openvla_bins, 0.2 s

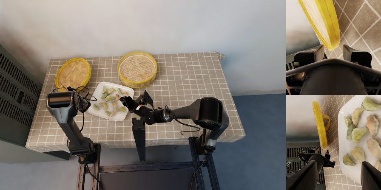R -99 34 875, -66 -30 69, 44 58 68, 42. L -440 -5 1005, -60 -28 75, 30 79 53, 40. Camera 936, -1 -48 -88

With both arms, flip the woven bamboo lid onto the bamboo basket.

128 128 128 128 128 128 109 123 126 137 128 128 128 102
